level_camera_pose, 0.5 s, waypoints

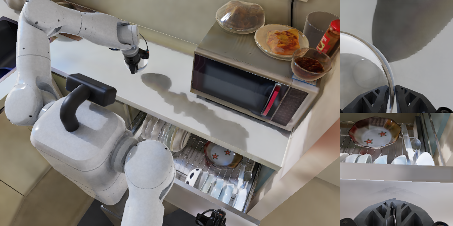R 196 1046 259, 35 67 66, 88 0 -47, 0. L -169 871 894, 3 97 23, 6 23 -97, 6. Camera 951, 0 81 59, 100 0 0
R549762315535567566588500453000 L458718474503597523506523403006

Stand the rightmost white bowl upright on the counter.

R549761315 L443719485496597525516525404000
